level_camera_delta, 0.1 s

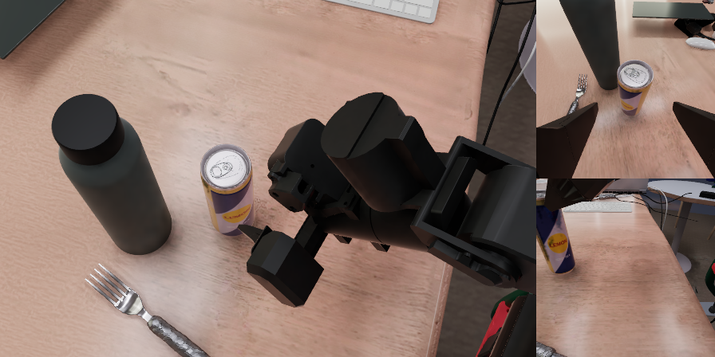R 5 550 232, -65 66 38, 51 0 86, 86. Camera 701, 0 91 41, 100 0 0

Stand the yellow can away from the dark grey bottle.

R475524514500500499500
